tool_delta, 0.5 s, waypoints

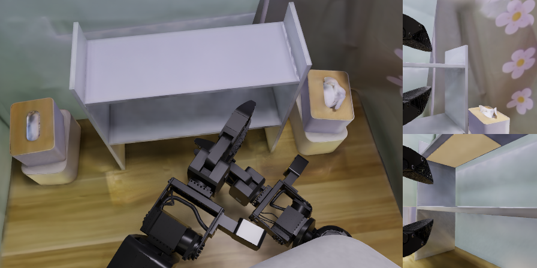R -10 705 300, -76 -5 65, -3 100 3, 60. L 88 554 303, 55 -1 84, 0 100 1, 59. Camera 886, 0 91 42, 100 0 0

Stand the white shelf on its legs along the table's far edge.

R498515494496500500501 L500500500500500500501
